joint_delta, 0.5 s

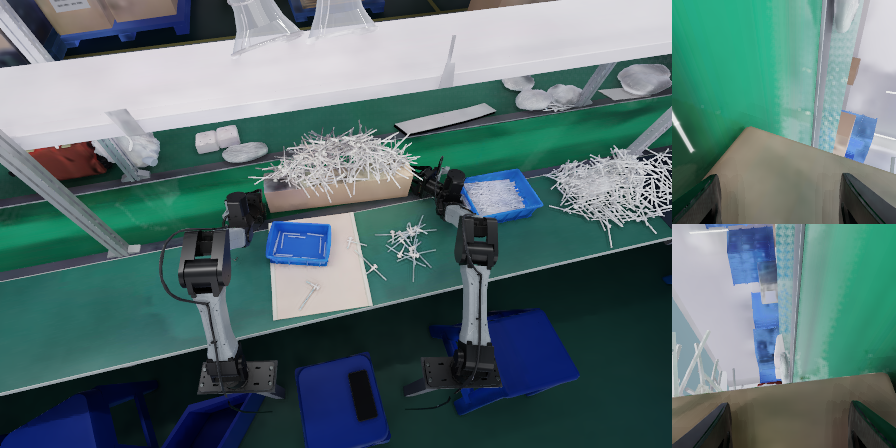R joints -6 158 113 35 -49 87, 674 -251 57, 72 69 -11, -13 -2 -99, 55. L joints 2 125 68 31 10 -93, 572 299 55, 89 -15 -43, 44 6 90, 56. Camera -102 36 963, 53 -1 -85, -2 -100 0

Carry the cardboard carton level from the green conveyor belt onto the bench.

R522494491503477499499 L463499505506523493499
